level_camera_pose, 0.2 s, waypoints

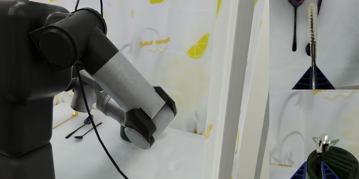R -55 356 1094, 32 11 94, 95 -1 -32, 25. L -233 480 1187, 9 96 -26, 95 -16 -27, 6. Camera 634, 0 34 94, 100 0 0
R486589523532511594595499468025 L442620547509596474595484473006

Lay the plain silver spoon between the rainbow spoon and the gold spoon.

R487590526538517591592500461026 L439624549508597478594486469000
